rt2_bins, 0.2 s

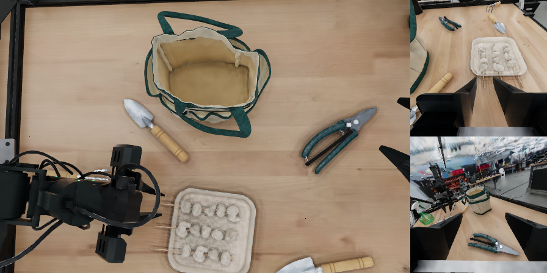R 83 -234 163, 42 89 -16, 86 -45 -26, 80. L -37 136 53, -11 -73 -67, -99 13 1, 30. Camera 4 -1 706, 12 8 -99, 0 -100 -8

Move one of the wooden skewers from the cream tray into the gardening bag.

0 128 128 128 128 128 128 0 128 126 124 128 128 127 170
